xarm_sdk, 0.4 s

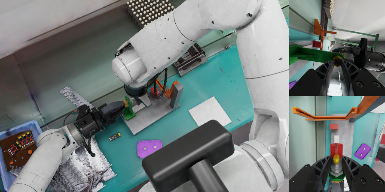R 355 -51 152, 1 0 -100, -100 -9 -1, 24. L 349 -2 156, 9 -100 1, 18 3 98, 25. Camera 37 84 1071, 31 -17 -93, -48 -88 0
right.set_servo_cartesian([354.7, -51.1, 152.5, -179.6, 0.0, -84.7])
right.set_gripper_position(223)
left.set_servo_cartesian([348.8, -2.4, 155.6, 89.4, 10.3, 5.0])
left.set_gripper_position(234)

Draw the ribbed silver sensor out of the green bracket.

right.set_servo_cartesian([356.6, -57.1, 151.0, -180.1, 0.2, -84.7])
right.set_gripper_position(0)
left.set_servo_cartesian([347.3, 6.7, 155.4, 89.7, 10.1, 5.4])
left.set_gripper_position(176)
